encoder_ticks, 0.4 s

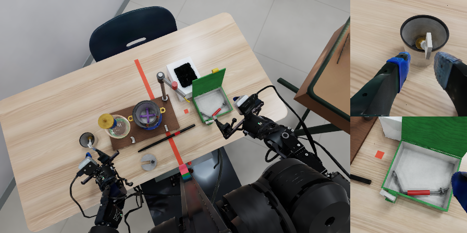R joints -56 39 22 125 37 9 -21, 206 -216 190, 75 24 -62, 31 -95 0, 92. L joints 10 -39 36 74 -64 26 -33, 276 296 77, 89 29 -34, 31 -95 0, 25. Camera 144 1 770, 18 -8 -98, -41 -91 0
1413,2490,2296,3472,2474,2155,1811,92,2160,1606,2452,2889,1318,2343,1672,25

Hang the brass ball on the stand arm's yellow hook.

1413,2490,2296,3472,2474,2155,1811,93,2112,1618,2461,2842,1324,2322,1690,26
